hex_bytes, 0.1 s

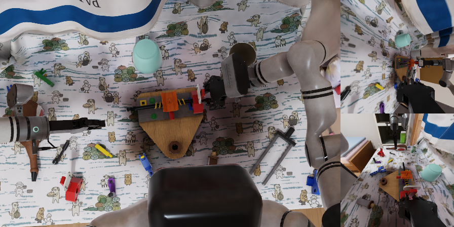R 97 862 227, -60 79 -8, -12 0 99, 20. L -193 816 137, 78 60 15, 60 -80 8, 20. Camera 964, 0 98 20, 100 0 0

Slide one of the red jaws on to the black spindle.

80B7FF808800800800FFF800800800800800800B15
